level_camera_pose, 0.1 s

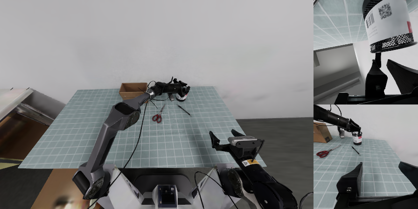R 316 438 157, -2 37 93, 100 -8 5, 100. L 202 430 477, 89 29 35, -29 -24 93, 33. Camera 564, -1 79 61, 100 2 0
R579610289498537593600492505100 L551607369589529535471476593033

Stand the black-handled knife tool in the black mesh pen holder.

L551607369589529535471476593035
